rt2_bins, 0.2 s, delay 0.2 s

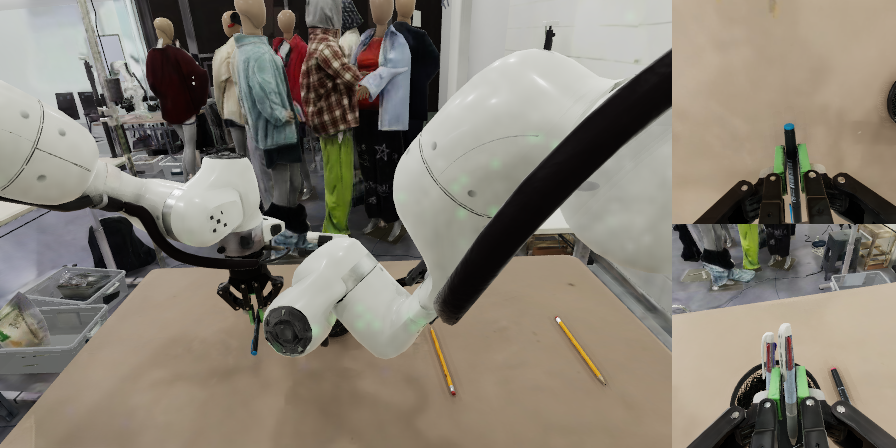R 551 -20 110, 90 -12 -41, -13 -99 0, 10. L 497 146 69, 0 0 -100, 16 -99 0, 9. Camera -148 -82 579, 90 7 -43, 5 -100 -7

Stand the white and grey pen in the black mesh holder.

0 127 128 127 128 129 128 184 128 128 128 128 128 128 254
